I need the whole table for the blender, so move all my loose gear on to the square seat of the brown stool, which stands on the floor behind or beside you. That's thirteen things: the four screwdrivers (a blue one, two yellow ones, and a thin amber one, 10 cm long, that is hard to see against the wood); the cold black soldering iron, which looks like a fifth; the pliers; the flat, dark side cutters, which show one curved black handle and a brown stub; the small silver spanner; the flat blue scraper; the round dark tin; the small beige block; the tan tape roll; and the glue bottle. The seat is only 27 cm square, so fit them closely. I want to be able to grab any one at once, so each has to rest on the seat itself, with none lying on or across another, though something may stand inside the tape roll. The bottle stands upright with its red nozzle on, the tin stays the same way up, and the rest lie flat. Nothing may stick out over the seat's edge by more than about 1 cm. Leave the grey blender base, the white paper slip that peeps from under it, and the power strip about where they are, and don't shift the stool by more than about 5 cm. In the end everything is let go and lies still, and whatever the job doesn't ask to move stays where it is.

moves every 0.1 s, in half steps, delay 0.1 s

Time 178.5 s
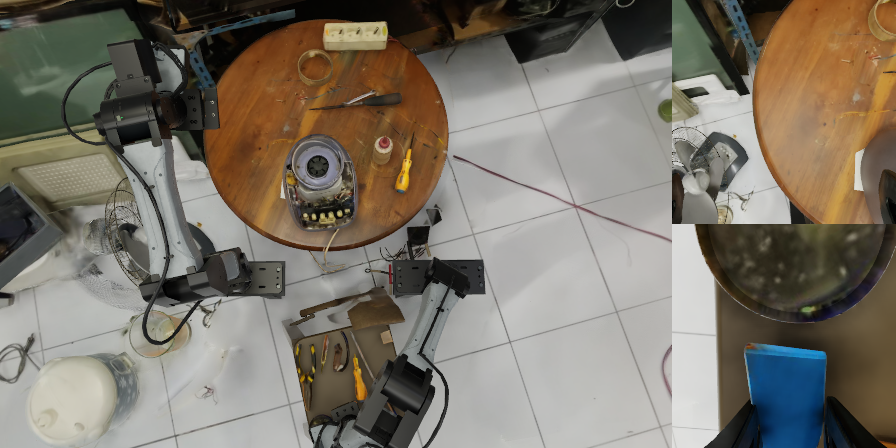C580 R506825184500600497465503594033 L433701343500588548600500500098

R510532512505500497490
R510532512505500497490
R512532514507500497490
R510528514507500497490
R507516509
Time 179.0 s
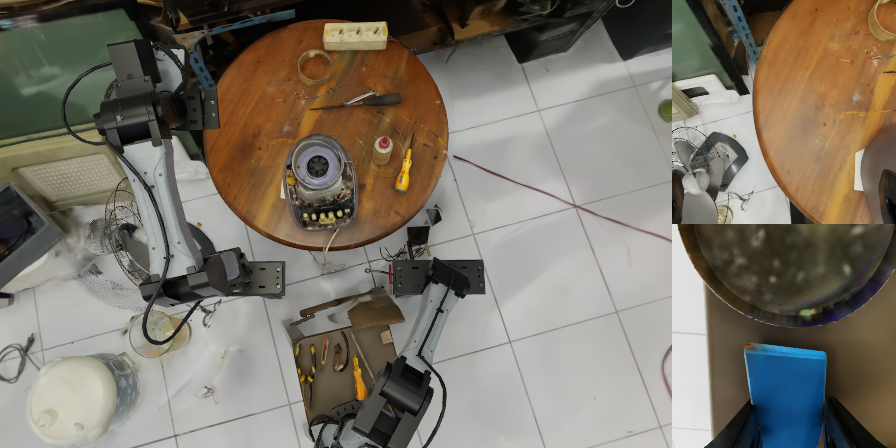C580 R507828185501600499464502593033 L433701343500588548600500500098

hold
hold
hold
R500502500500500500514
R500502500500500500509
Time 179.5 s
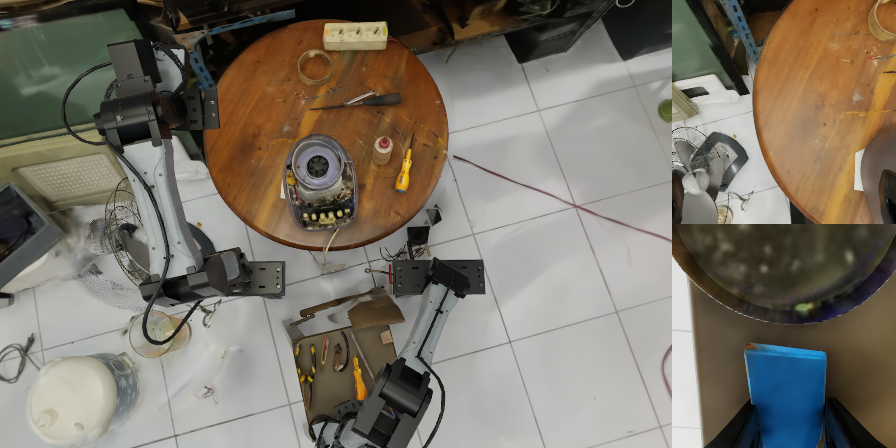C580 R508829185501600499464501593034 L433701343500588548600500500098

R500502500500500500506
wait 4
R498494500
R496484497498500500500
R495472495
R493460493498502502500
R491438494495502503500
R488414496495502503500
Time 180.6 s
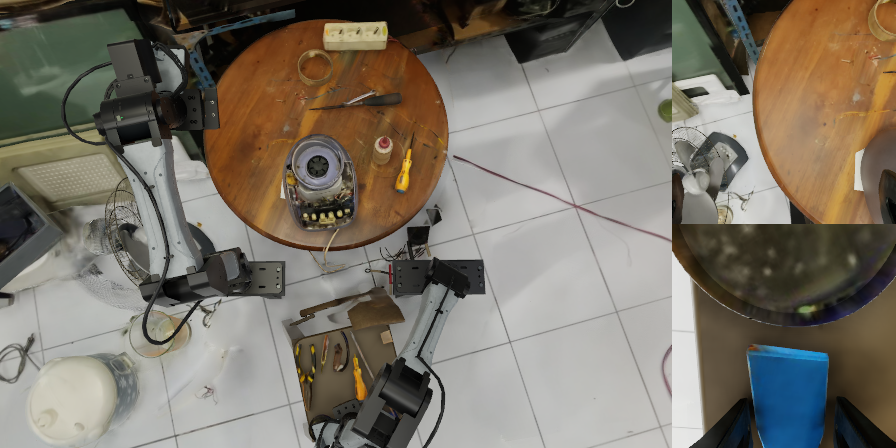C580 R508829185501600499464501593042 L433701343500588548600500500098

R483382519491508507500
R475364540490514511500
R472352581491520515494
R465350602491528517494
R463354622493532519500
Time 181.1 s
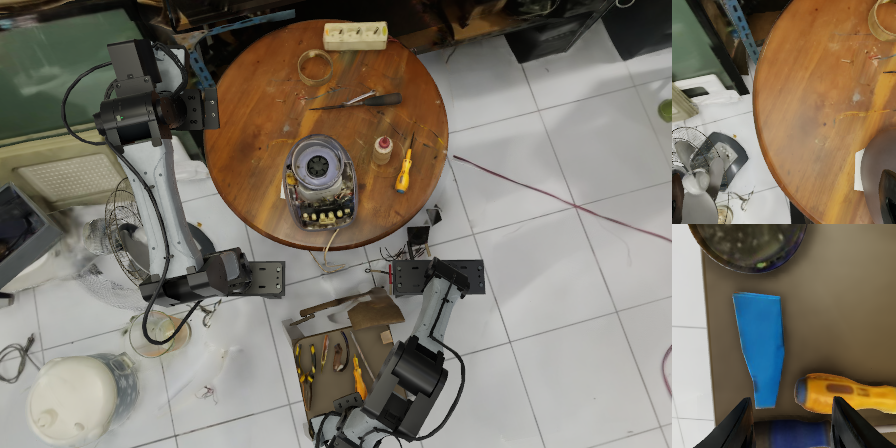C580 R507810193499600496469504595038 L433701343500588548600500500098

R464360628494536521500
R467368634498538522500
R473374639502542523500
R475380648504546523500
R480384655507550521500
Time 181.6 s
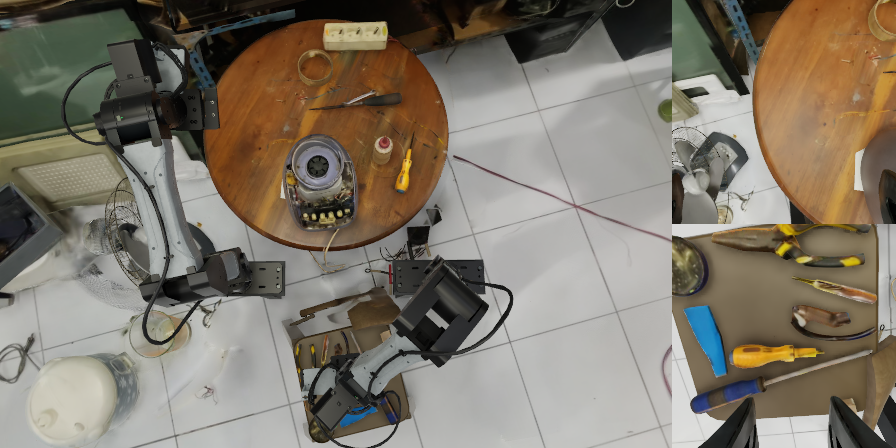C580 R501784217485599492492507599037 L433701343500588548600500500098

R485388660511556520500
R491392663513560518500
R499396664516562515500
R505398665518564513500
R506394661518564511500
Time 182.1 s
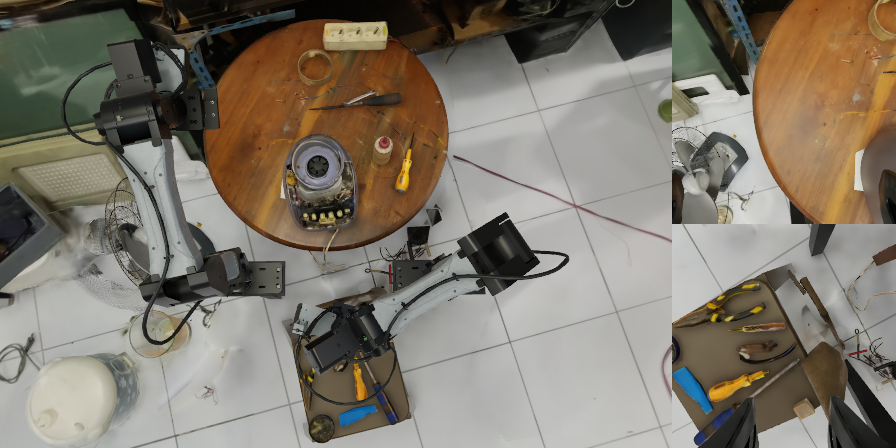C580 R496762245471596502528507596037 L433701343500588548600500500098

R501384654518566511500
R499378650518566511500
R502378648519564509500
R506378649519562507500
R507378649519560505500
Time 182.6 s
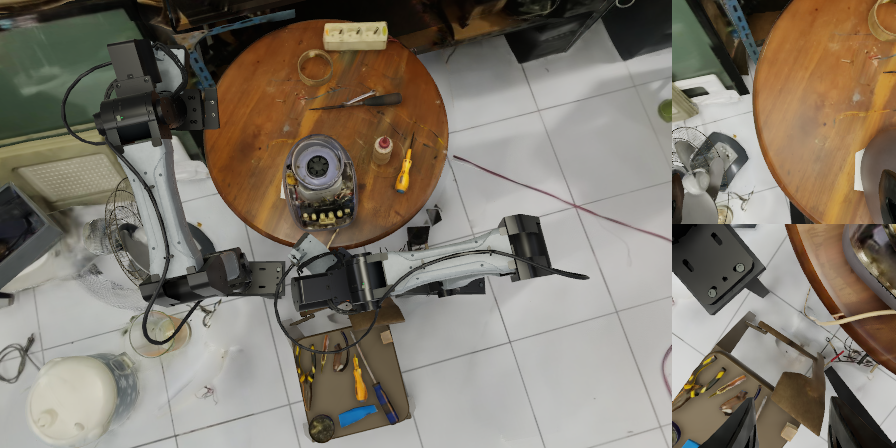C580 R492740273470593522566504575037 L433701343500588548600500500098

R507386653518556503500
R509396654516552501500
R508410659514546498500
R506420661515540496500
R503444667513530496500
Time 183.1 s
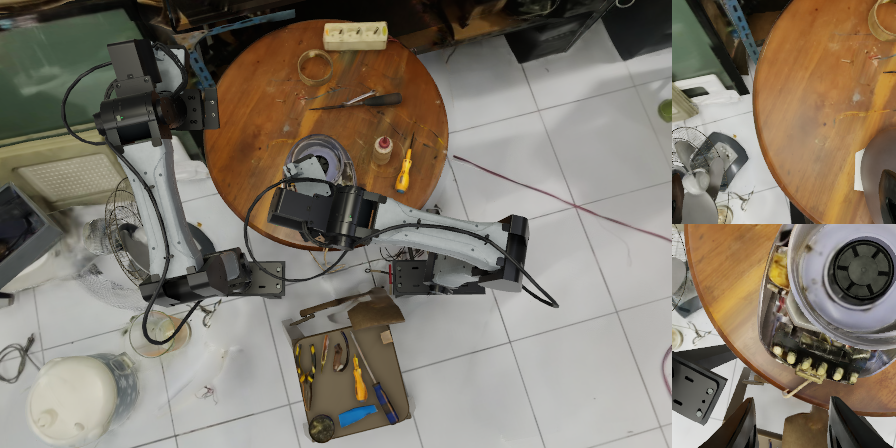C580 R488720304478590538590504544037 L433701343500588548600500500098

R502462669511524496500
R498490668511514496500
R489506664508504499500
R480526659508494501500
R471536659509488506500
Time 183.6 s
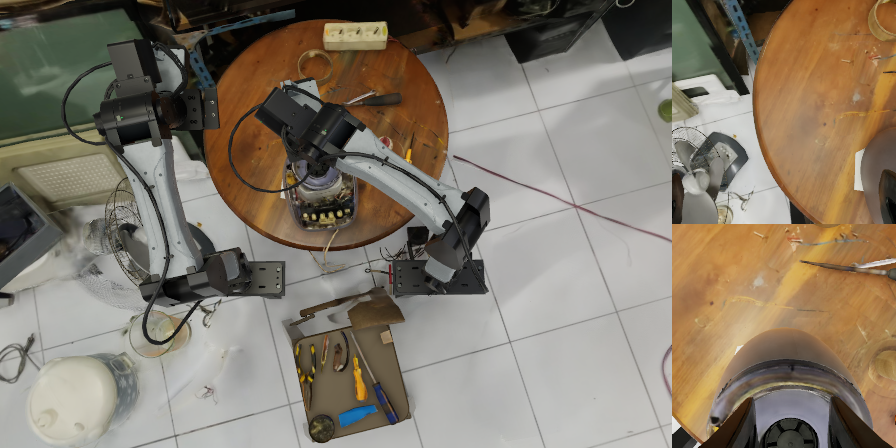C580 R487720338490590543596498526037 L433701343500588548600500500098

R466546656511482508500
R462550656511478510500
R462556654512476512500
R462558654514474513500
R463562646514474513500
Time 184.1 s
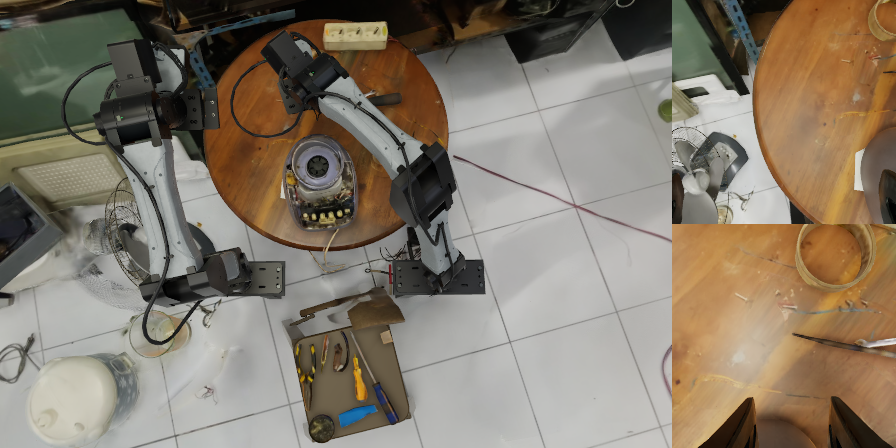C580 R483738368488591540595498532037 L433701343500588548600500500098

R462562642514472511500
R467552622514474511500
R473544603512476510500
R480522572513482508500
R483506554513486508500
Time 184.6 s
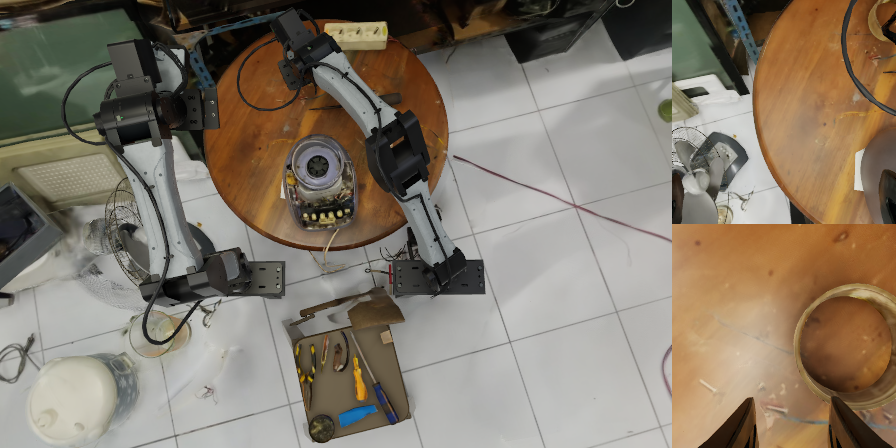C580 R479758390482591538590500543037 L433701343500588548600500500098

R488486535511490508500
R489474527511494508500
R496470524511496508500
R498472522509498506500
R499474520509498506500
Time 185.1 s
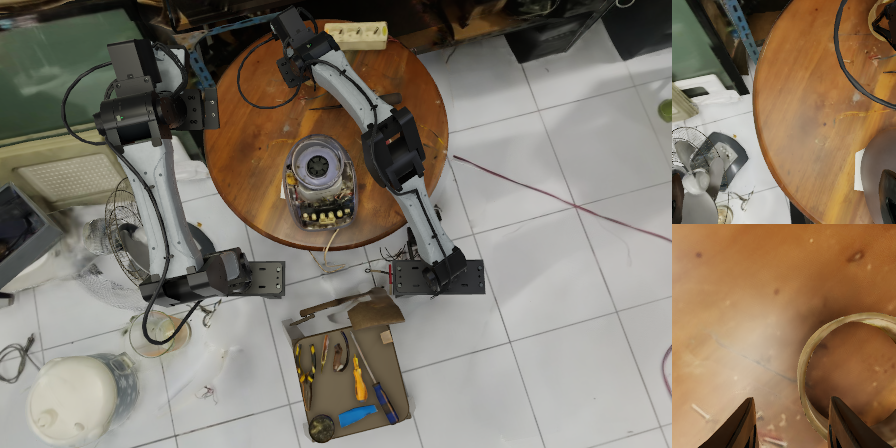C580 R477761393479590538588500547037 L433701343500588548600500500098

R501474520509498506500
R501480516507500505500
R502482512506500503500
R499484506
R496486501
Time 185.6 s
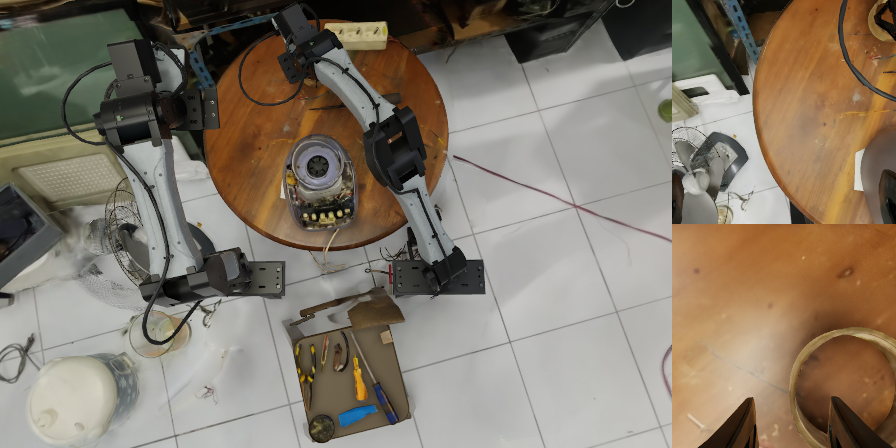C580 R477759396477589540588501548037 L433701343500588548600500500098

R496488501
R496490499
R498490500
R498494498
R500496498
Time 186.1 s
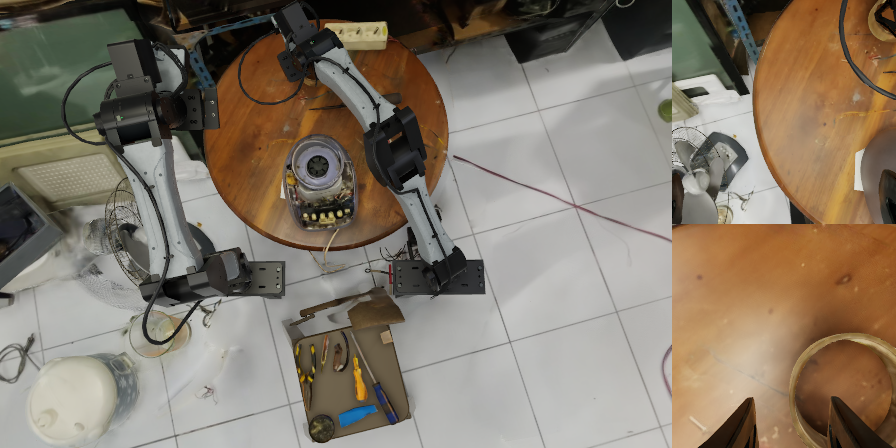C580 R477758396477588541588501548037 L433701343500588548600500500098

R500496498
R500496498
R500496498
R502496498
R502496500
R502496498
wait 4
R500518498
R500538498
R500542500
R499542504
R497536508
R497538506
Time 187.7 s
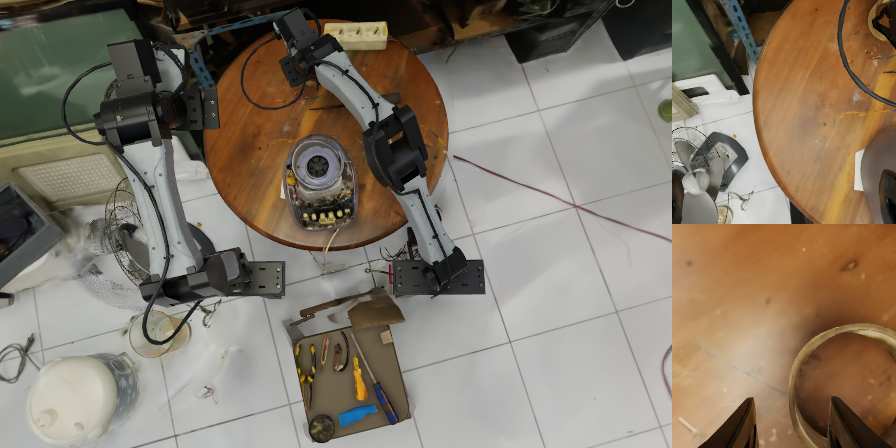C580 R478763395477588541588501548037 L433701343500588548600500500098

R497536506
R497528506
R497528506
R498534502
R500538500
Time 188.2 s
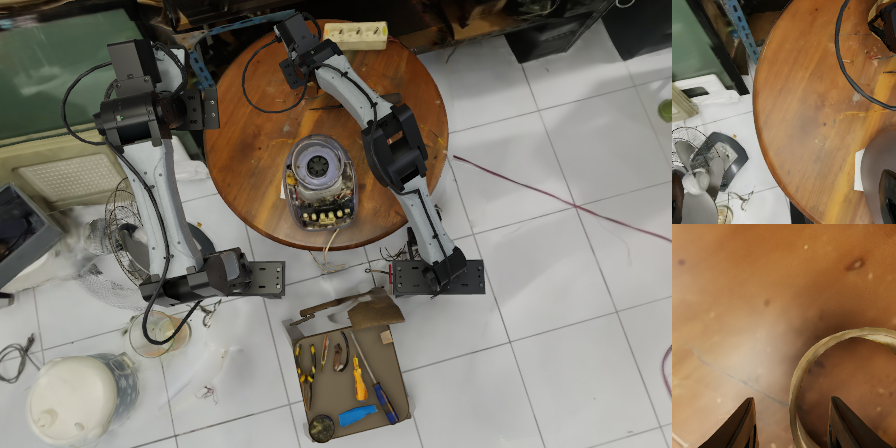C580 R477766396476588542588501548037 L433701343500588548600500500098

R500532500
R500530502
R500532502
R500532500
R500532498
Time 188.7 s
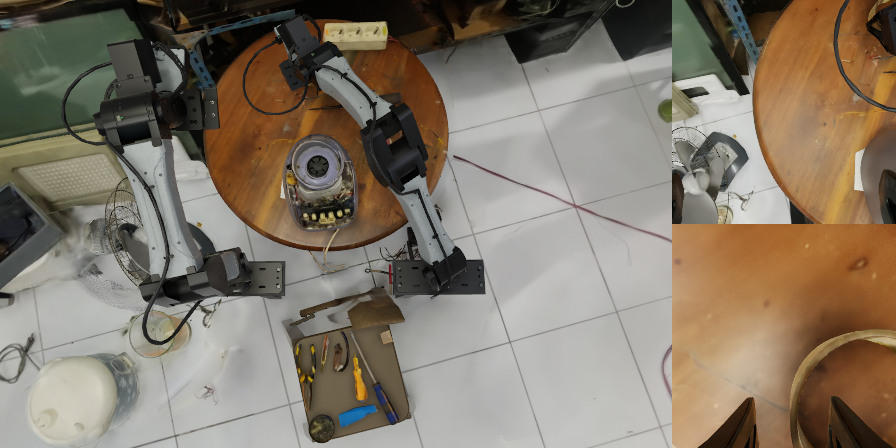C580 R477767396476587543588501548037 L433701343500588548600500500098

R500530498
R502530498
R502530498
R503530496
R501530496
R503528496
R500524498
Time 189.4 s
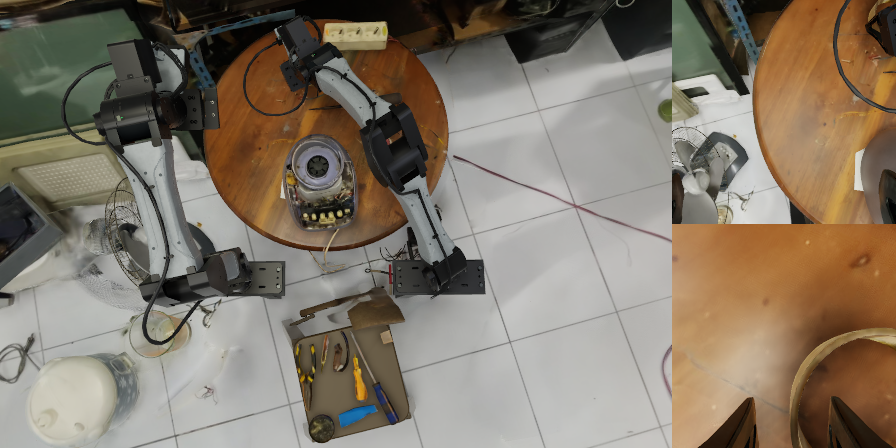C580 R477768396476587543588501548037 L433701343500588548600500500098

R502522498
R500520498
R502514498
R500506498
hold
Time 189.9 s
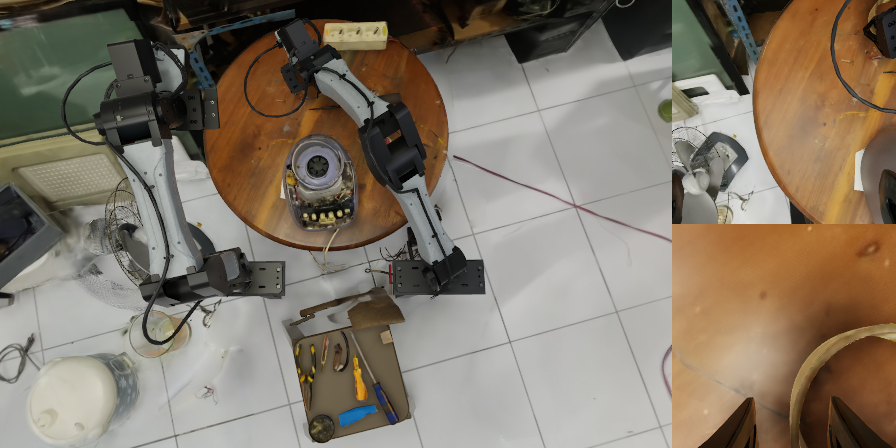C580 R477771396477588541588501548037 L433701343500588548600500500098

hold
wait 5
R500498500500500500463
R500498500500500500463
R500496500500500500485
R500498500500500500494
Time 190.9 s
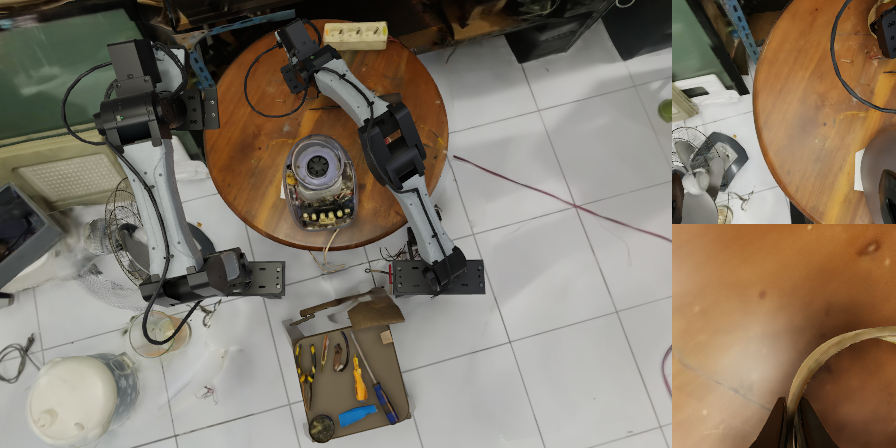C580 R477771396477588541588501548006 L433701343500588548600500500098

R500498500500500500494
R500498500500500500494
R500492500
R500486500
R500472500502500502494
R500456502
R497432493506500503494
R494406485507498505494
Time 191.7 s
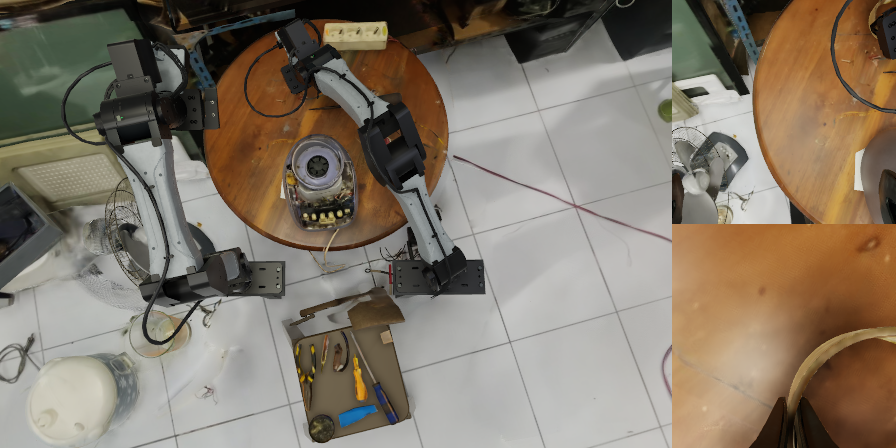C580 R478771395477589541588500548006 L433701343500588548600500500098

R496374463509496506494
R495340442511494508494
R496322414509490508494
R495320396507488505494
R501338383502486502494
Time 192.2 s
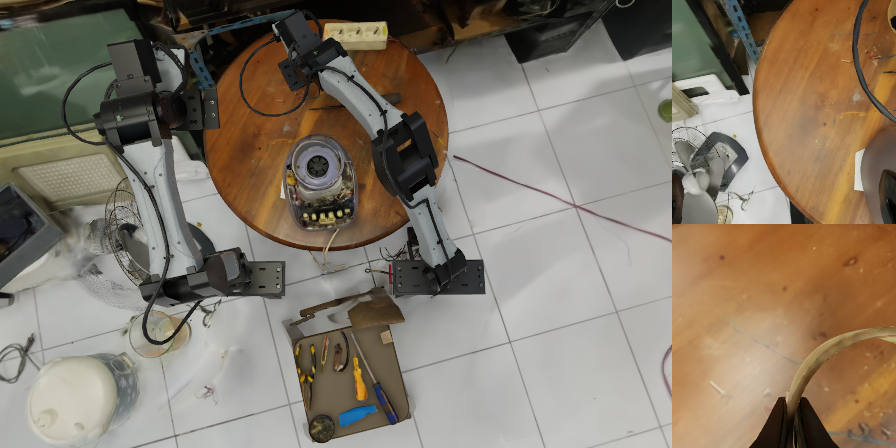C580 R478750388474587543586501550006 L433701343500588548600500500098

R509356374498486500494
R516372367496486497494
R521380360496484497494
R525386350496482497494
R526390344496480497494
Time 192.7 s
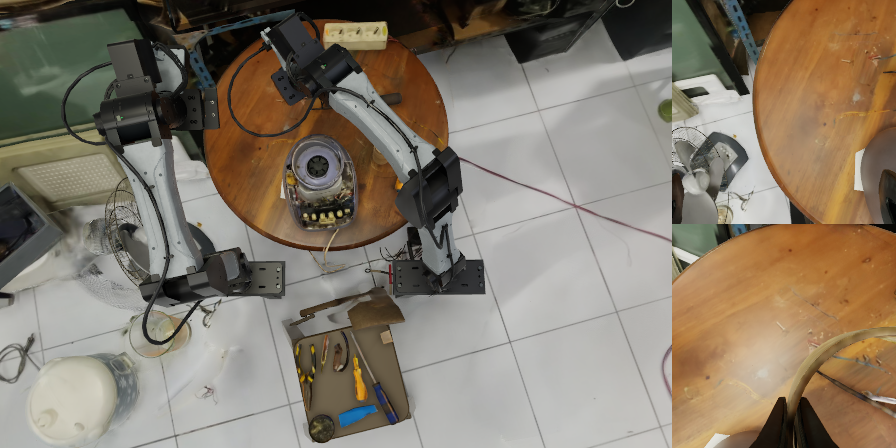C580 R477722365468585542580501559006 L433701343500588548600500500098

R528410334496476497494
R531430327498474498494
R534462321496470497494
R536480321498468498494
R535500329498466500494
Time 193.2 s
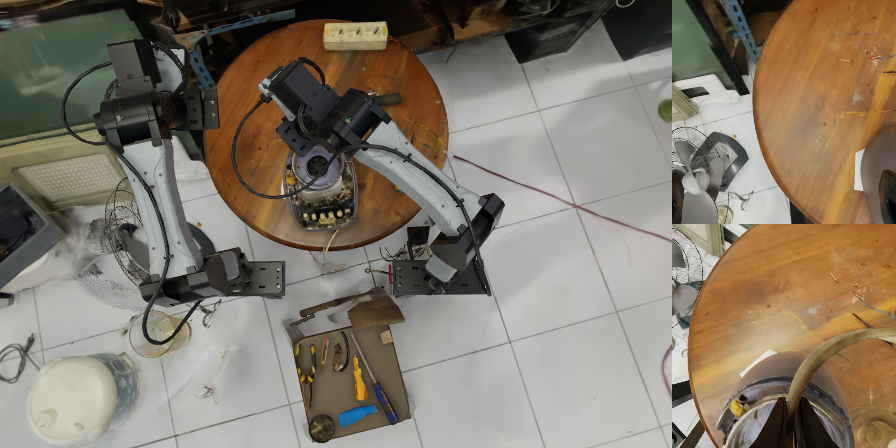C580 R480707332462586534567501574006 L433701343500588548600500500098

R532514335500464500494
R531520339500460502494
R528520343500456502494
R519524347501452504494
R511530348501448504494
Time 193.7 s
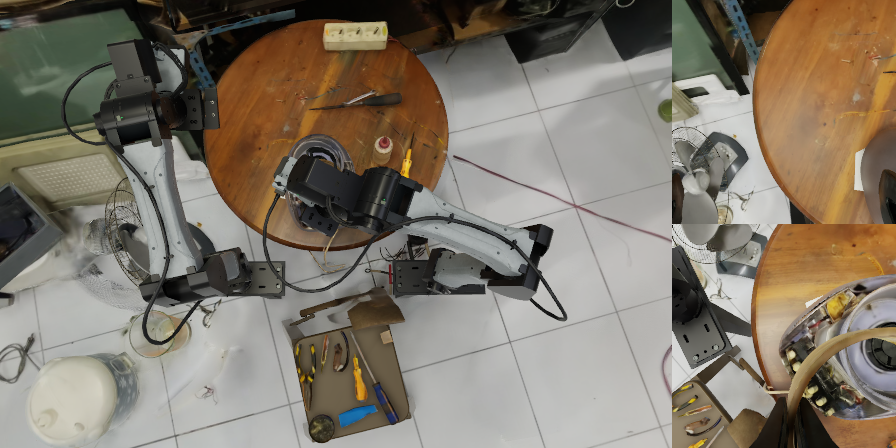C580 R486712296455588519540501592006 L433701343500588548600500500098

R500556354502448502494
R486572364502448502494
R478590375501452504494
R471596382501456508494
R468596385500460514494
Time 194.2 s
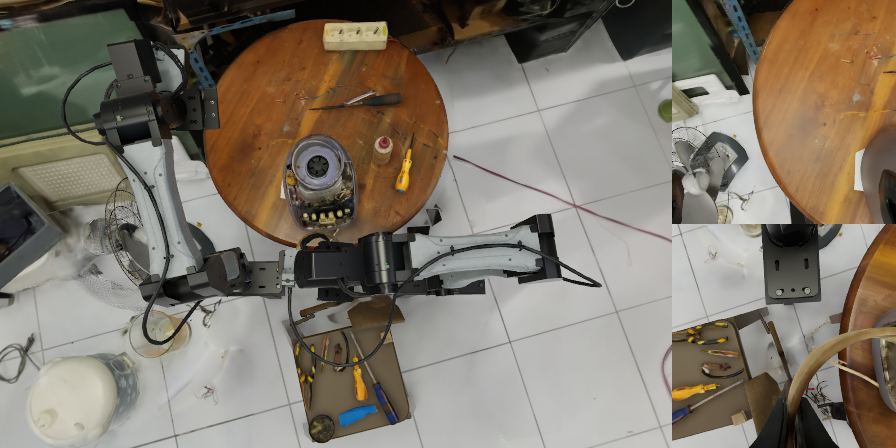C580 R489729265458591499500501600007 L433701343500588548600500500098

R466594387497462518494
R466598387495464517494
R468602387495464517494
R473602384493466517494
R477602381493466519494
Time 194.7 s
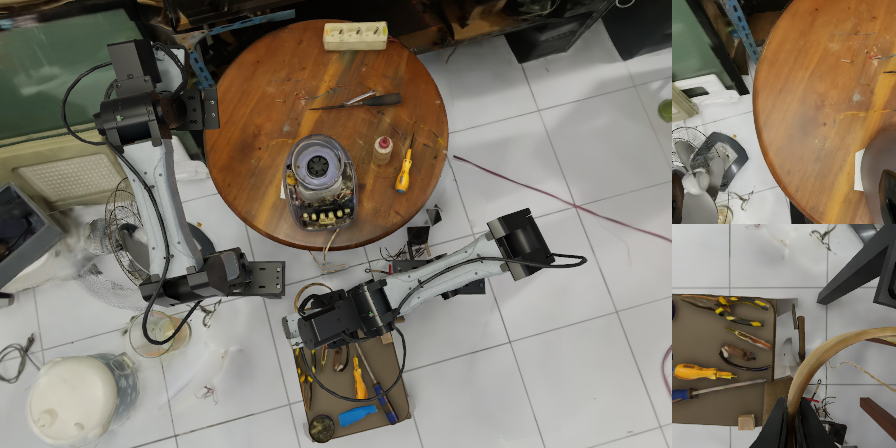C580 R489754243462592487469500595006 L433701343500588548600500500098

R482600379491466519494
R488600378489466518494
R494600377489468518494
R498598376487468518494
R507600375485468518494
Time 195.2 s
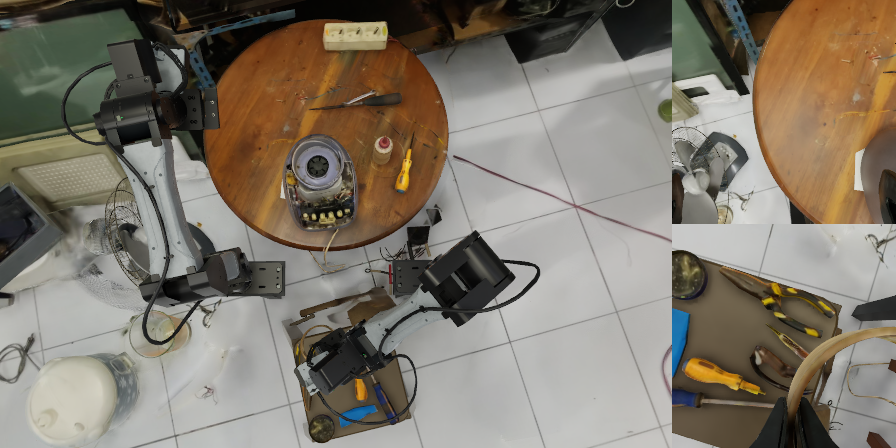C580 R494781221468592479446500584006 L433701343500588548600500500098

R510600378485470518494
R517596383485470516494
R519592386484472513494
R509570396483478515494
R502554401481482515494
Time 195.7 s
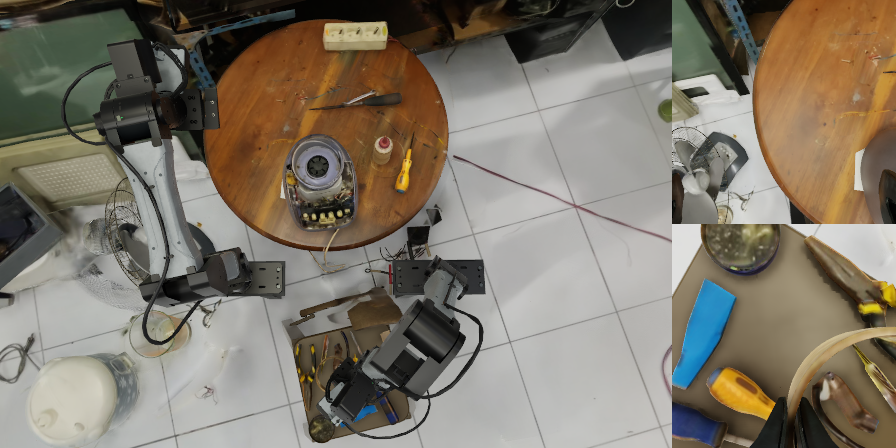C580 R503807204474592472428500569006 L433701343500588548600500500098

R496532424482488513494
R495522444486492512494
R491506466488496508494
R492498476491498507494
R491492480493500505494
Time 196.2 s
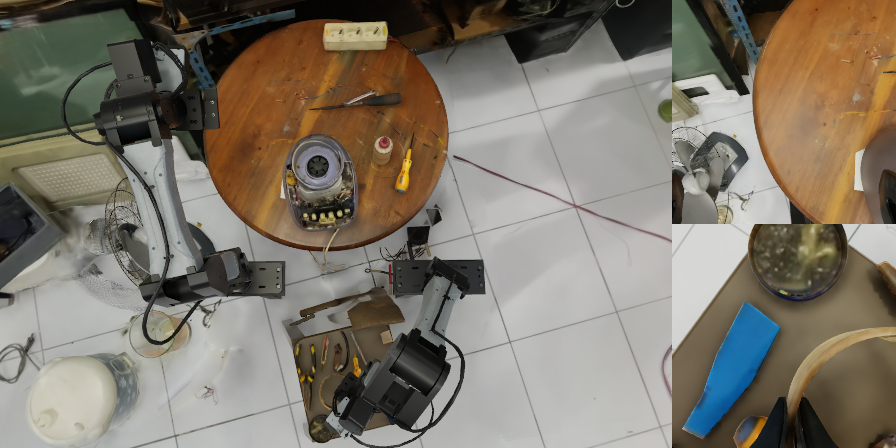C580 R504815194472590465423501564006 L433701343500588548600500500098

R492494485495500505494
R494496487
R496496489
R497498491
R497498495
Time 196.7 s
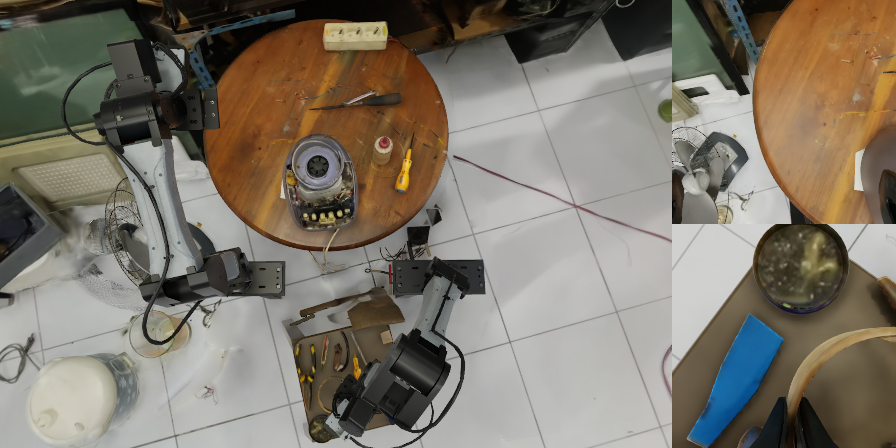C580 R504815193471588463423501563006 L433701343500588548600500500098

hold
hold
hold
hold
hold
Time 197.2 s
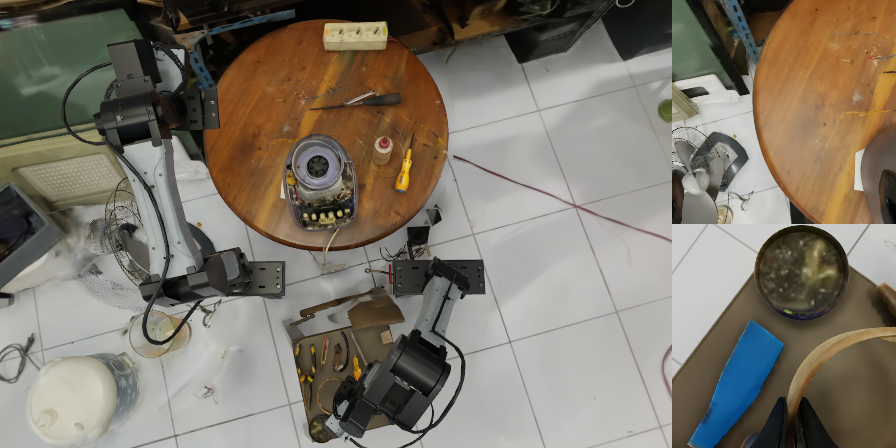C580 R503815192470588463423501563006 L433701343500588548600500500098

hold
R500518498
R499532494
R499536494
R499530496
R497520493
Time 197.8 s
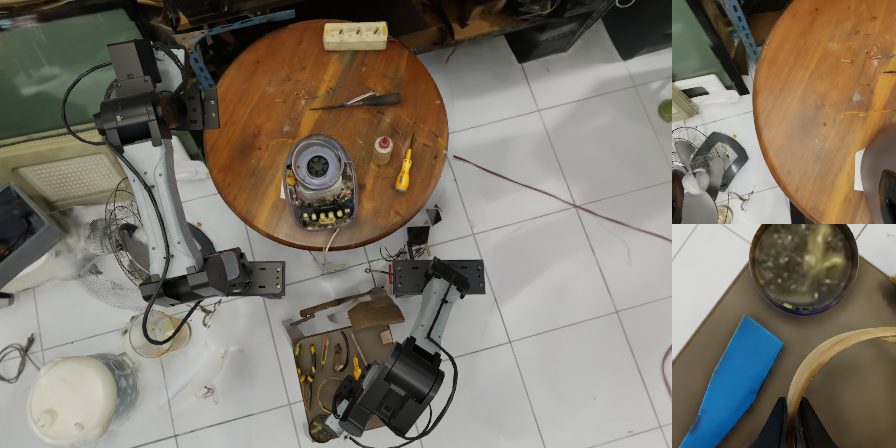C580 R503820192471589464423500563006 L433701343500588548600500500098

R495514493
R497514495
R498514498
R498512498
R498510498
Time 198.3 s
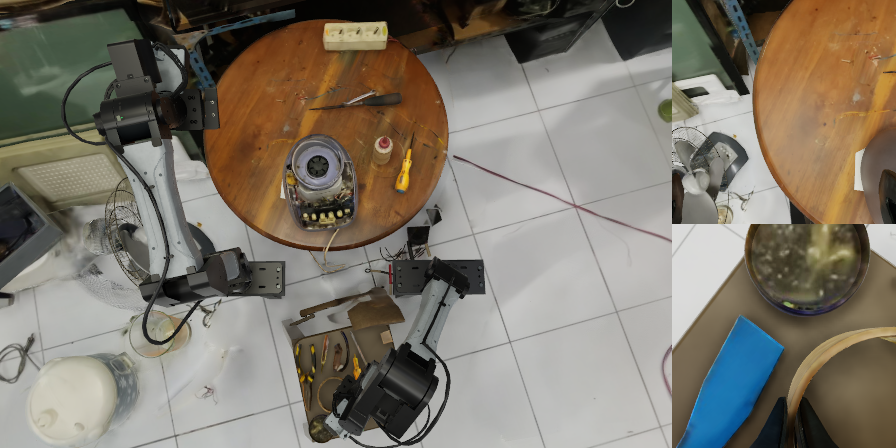C580 R503824192470588464423500563006 L433701343500588548600500500098

R498510498
R500508498
R500508500
R500504500
hold
